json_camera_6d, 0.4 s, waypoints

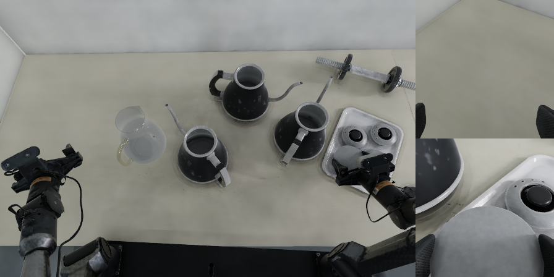R 428 64 855, -18 -49 85, 97 -25 6, 88. L -411 51 744, -37 -42 83, 88 -45 16, 98. Camera 869, -3 -40 -92
{"right": {"position": [0.428, 0.064, 0.855], "rotation": [-0.182, -0.834, -0.521, 0.967, -0.248, 0.060], "gripper": 0.088}, "left": {"position": [-0.411, 0.051, 0.744], "rotation": [-0.309, -0.784, -0.539, 0.878, -0.453, 0.156], "gripper": 0.098}}

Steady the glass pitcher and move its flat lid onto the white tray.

{"right": {"position": [0.423, 0.068, 0.855], "rotation": [-0.166, -0.836, -0.523, 0.966, -0.244, 0.082], "gripper": 0.074}, "left": {"position": [-0.413, 0.050, 0.743], "rotation": [-0.305, -0.781, -0.545, 0.876, -0.454, 0.161], "gripper": 0.099}}
